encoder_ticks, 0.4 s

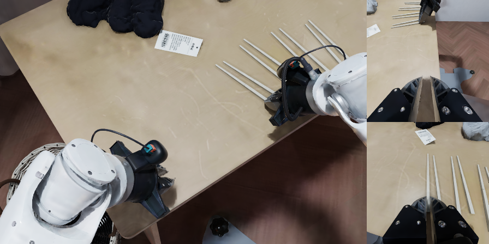R joints -113 -43 107 -94 23 40 33, 377 -436 11, 55 16 -82, 28 -96 0, 6. L joints 57 -77 -32 -94 9 53 -56, 340 -149 61, 2 -57 -82, -100 -3 0, 18. Camera 91 -28 820, 38 -25 -89, -54 -84 0
761,1560,3263,980,2311,2507,2422,6,2695,1171,1682,981,2151,2646,1415,18

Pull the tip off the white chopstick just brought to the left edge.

737,1597,3275,954,2337,2510,2436,0,2716,1161,1665,985,2186,2636,1396,18
